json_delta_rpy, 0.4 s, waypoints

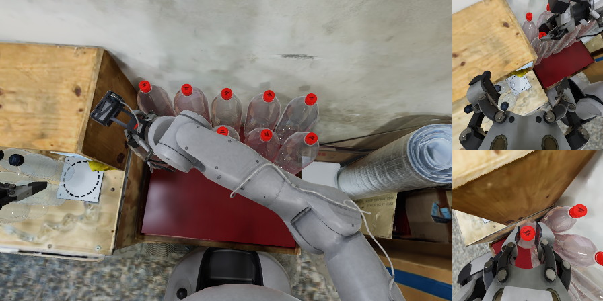R 457 290 338, 34 69 -65, 90 -44 0, 31. L 320 442 466, 66 -39 -64, -50 -87 1, 121. Camera 227 38 974, 27 1 -96, 5 -100 0

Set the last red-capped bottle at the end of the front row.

{"right": {"position": {"x": 11.9, "y": -1.7, "z": -8.4}, "rotation": {"roll": 0.0, "pitch": -0.5, "yaw": -1.7}, "grip": 0.14}, "left": {"position": {"x": -0.1, "y": 0.2, "z": -0.2}}}
